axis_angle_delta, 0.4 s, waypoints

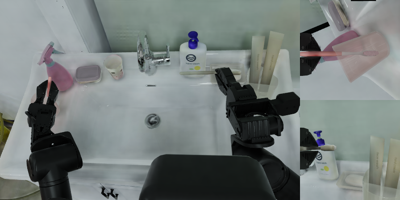R 507 -74 197, 90 26 -35, -37 1 -93, 9. L 509 504 138, 95 21 -23, -9 89 45, 11. Camera -2 6 879, 51 16 -84, 8 -99 -13

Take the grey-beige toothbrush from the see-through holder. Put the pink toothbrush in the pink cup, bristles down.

right position: 0.0 0.0 0.0; gripper: 0.0
left position: -0.5 0.1 -0.3; gripper: 2.8
